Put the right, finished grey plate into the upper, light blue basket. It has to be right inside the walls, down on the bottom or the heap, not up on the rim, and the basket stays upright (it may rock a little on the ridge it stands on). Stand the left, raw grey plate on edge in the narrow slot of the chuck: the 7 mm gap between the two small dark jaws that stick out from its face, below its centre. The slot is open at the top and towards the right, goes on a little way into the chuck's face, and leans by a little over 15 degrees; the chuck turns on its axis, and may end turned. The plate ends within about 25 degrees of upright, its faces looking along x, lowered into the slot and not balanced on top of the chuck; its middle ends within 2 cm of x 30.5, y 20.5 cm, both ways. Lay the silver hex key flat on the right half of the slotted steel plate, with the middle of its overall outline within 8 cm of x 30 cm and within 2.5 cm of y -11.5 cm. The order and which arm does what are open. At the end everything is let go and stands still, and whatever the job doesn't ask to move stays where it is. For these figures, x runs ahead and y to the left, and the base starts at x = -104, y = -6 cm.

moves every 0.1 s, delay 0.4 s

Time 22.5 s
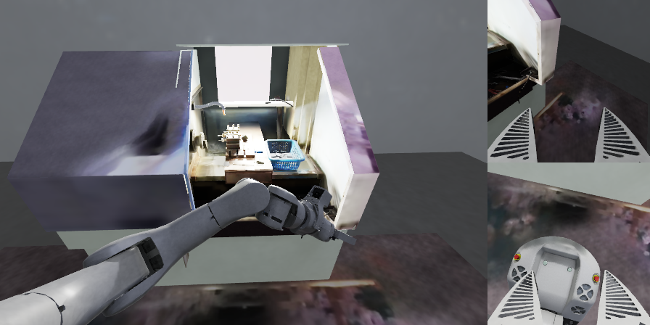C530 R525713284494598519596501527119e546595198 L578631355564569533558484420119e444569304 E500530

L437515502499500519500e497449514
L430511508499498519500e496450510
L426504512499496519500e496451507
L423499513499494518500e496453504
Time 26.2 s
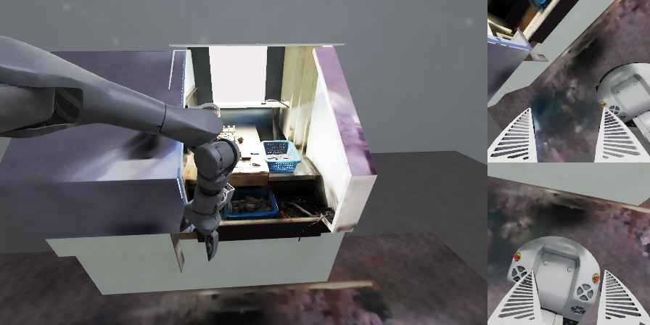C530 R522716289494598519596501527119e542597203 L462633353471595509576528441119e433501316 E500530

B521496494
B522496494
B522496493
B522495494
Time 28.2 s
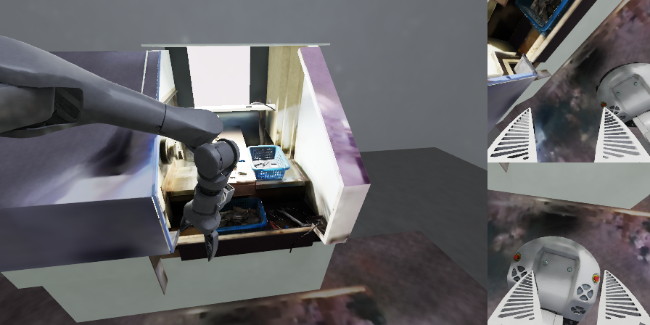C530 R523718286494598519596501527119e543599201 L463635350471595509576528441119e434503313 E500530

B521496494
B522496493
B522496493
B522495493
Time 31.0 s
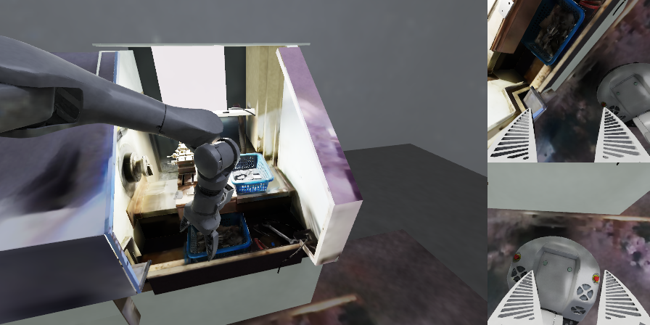C529 R524715290494598519597501526119e543597204 L465632355471595509575528440119e435500318 E500530

B522496494
B522496494
B522495494
B522495493
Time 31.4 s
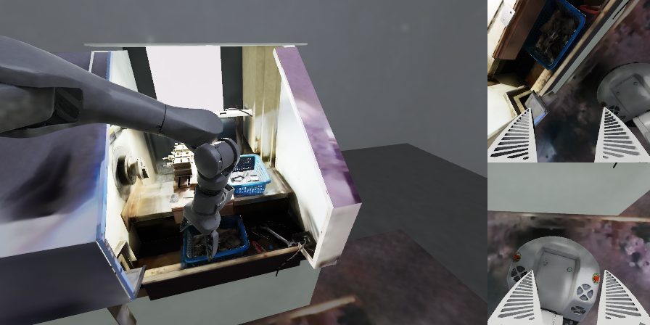C530 R522717289494598519596501526119e543598203 L463633353471595509575528441119e434501316 E500530

B522495493
B522495493
B522496494
B522496494
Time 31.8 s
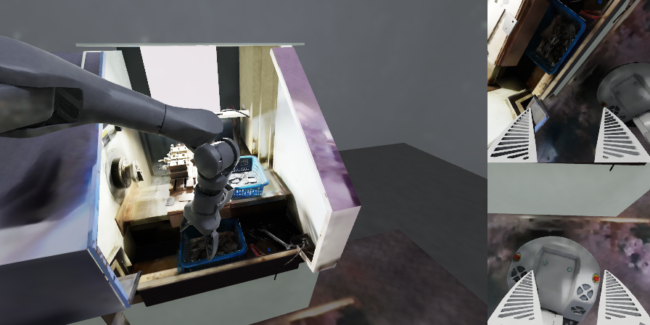C530 R521719294494598519596501527119e542600208 L461635358471595509576528441119e432504321 E500530

B522496494
B522496494
B522496493
B522495493
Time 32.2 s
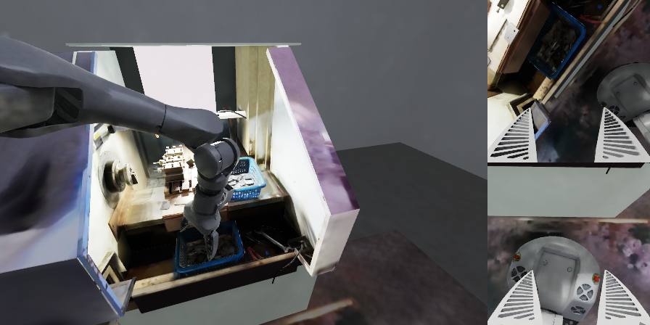C530 R522715290494598519596501527119e543597204 L463632354471595509576528441119e433500317 E500530

B521495494
B521495494
B521496494
B522496494
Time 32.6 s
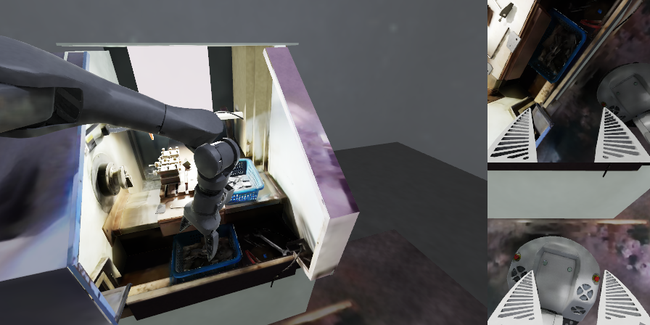C530 R523718289494598519596501526119e544599203 L464635354471595509575528441119e435503317 E500530

B522496493
B522496493
B522496493
B522495494
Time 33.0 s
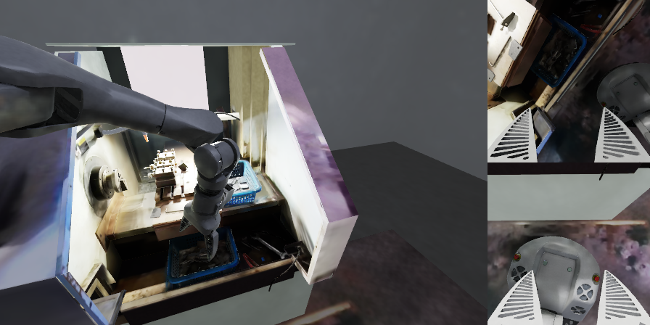C531 R523718287494598519596501527119e544599202 L463634351471595509576528441119e434502314 E500530

B522495494
B522495494
B522496494
B522496494
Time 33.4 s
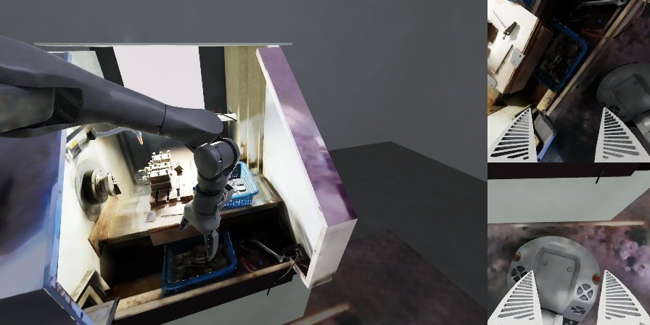C530 R523714290494598519597501526119e543595204 L464631355471595510575528440119e435499318 E500530

B522496493
B522496493
B522496493
B522496494
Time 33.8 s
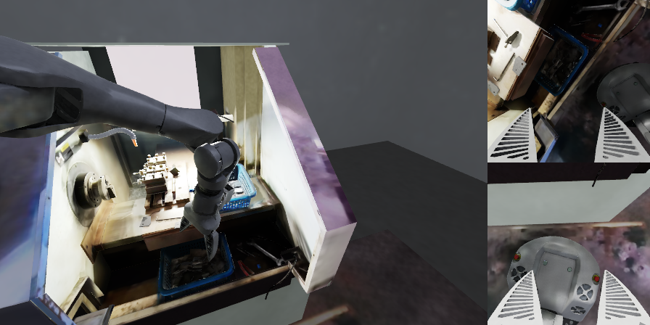C531 R518720291494598519597501525119e537601204 L460636356472595510575528440119e430504319 E500530

B522496494
B522495494
B522495494
B522495493
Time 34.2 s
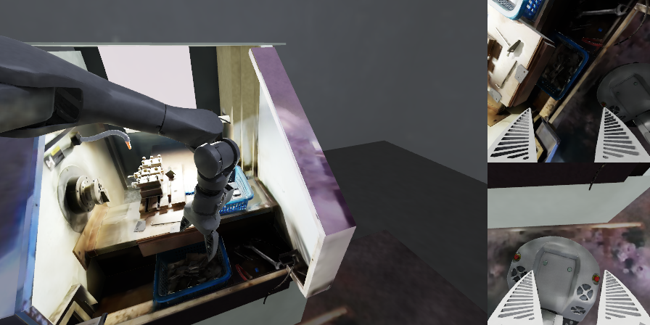C530 R522718290494598519597501526119e542599204 L463634355471595509575528441119e434502318 E500530

B522496493
B522496494
B522496494
B522496494
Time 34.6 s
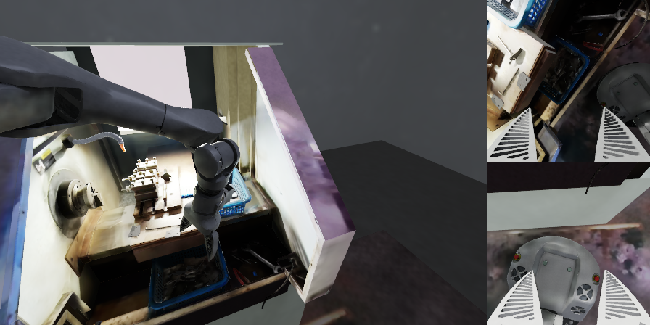C530 R523715290494598519596501526119e543597204 L463632354471595509575528441119e434500317 E500530

B522496493
B522496493
B522496494
B522496494
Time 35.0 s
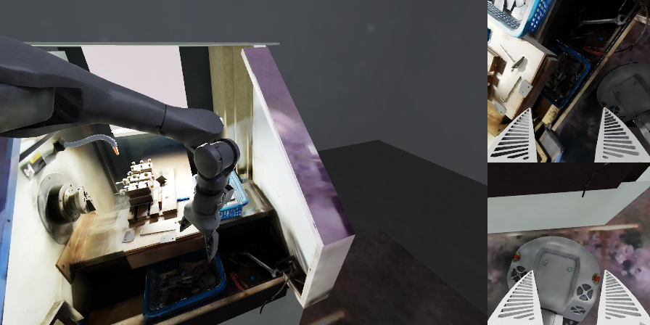C530 R520721287494598519596501527119e541602201 L461637351471595509576528441119e432505314 E500530

B522495494
B522495494
B522495493
B522496493
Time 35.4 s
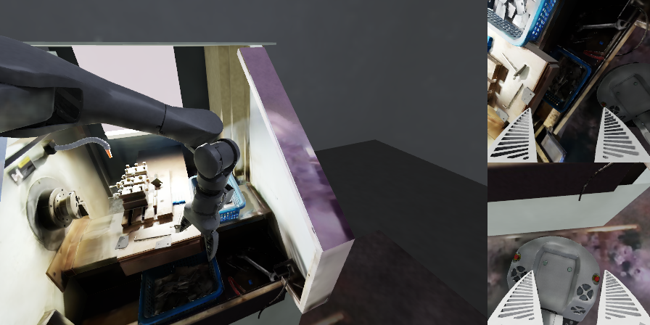C530 R521717288494598519597501526119e541599202 L463634353472595510575528440119e433502316 E500530

B522496493
B522496494
B522496494
B522496494
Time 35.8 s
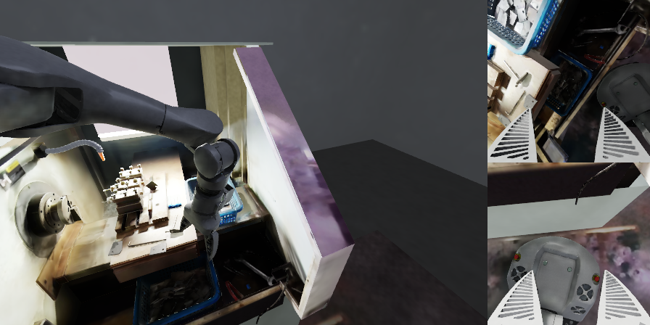C530 R522714287494598519597501526119e541596201 L463631352471595510575528440119e433499315 E500530

B522496494
B522496493
B522496494
B521496494
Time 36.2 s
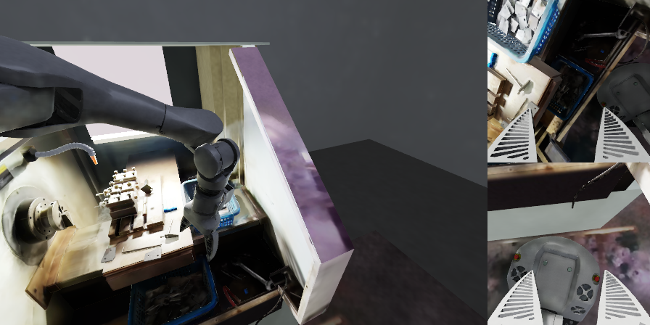C530 R523714292494598519596501527119e543595206 L463630356471595509576528441119e434498319 E500530

B521496494
B521496494
B522496493
B522496493
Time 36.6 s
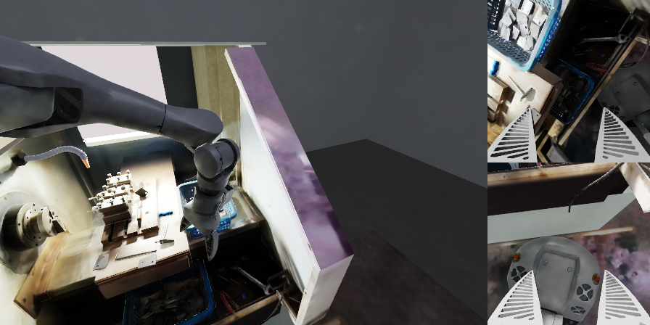C530 R521716289494598519596501528119e542598203 L461633353471595509576528442119e432501315 E500530

B522496494
B522496494
B522496494
B517496495
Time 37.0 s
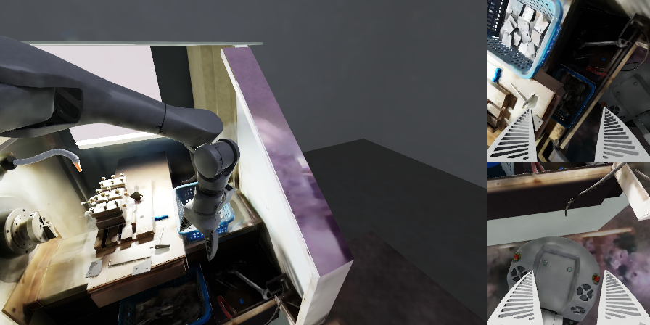C530 R518719286494598519597501526119e537600200 L459636351471595509575528441119e429504314 E500530

B512497497
B508498499
hold
hold
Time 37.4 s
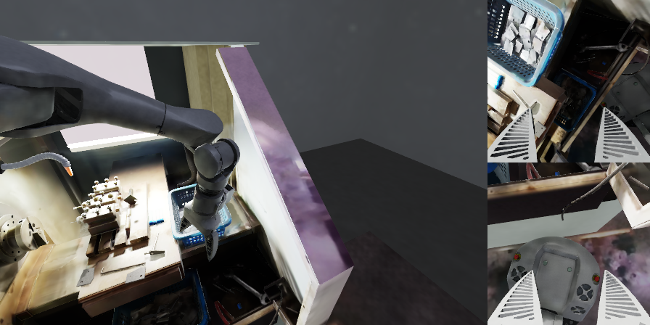C530 R523718286494598519596501527119e544599200 L463634350471595509576528441119e434502312 E500530

hold
hold
hold
L495501499500496499460
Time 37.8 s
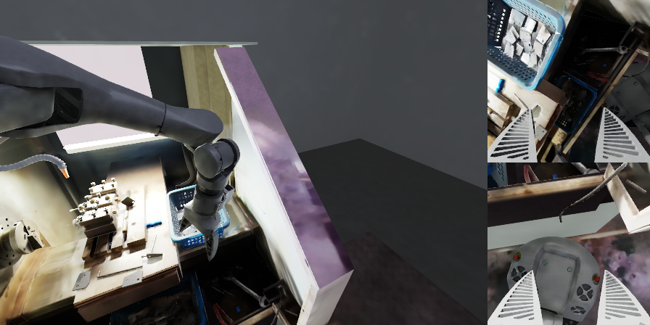C530 R523716288494598519596501527119e543598202 L463633352471595509576528441119e433501315 E500530

L489503497500493498460
L487504497500493498471
L487504497500493498494e498486494
L487504497501493497500e501482493
L490498504503494498500
L488499503502494498500
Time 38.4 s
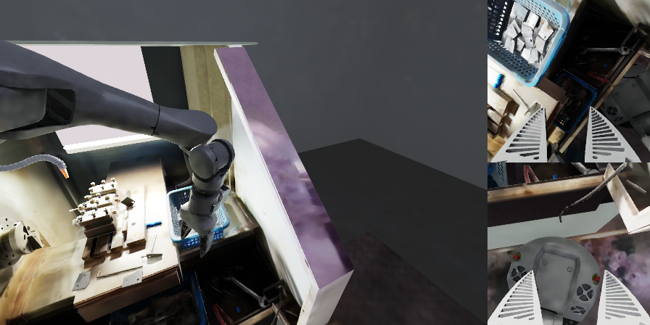C530 R523716288494598519596501527119e543598202 L459634351473596507580527447072e431500314 E500530

L487502500501493498500
L486503498501493498500e499487494
L489503499501495498500e507484494
L493498505502496498500
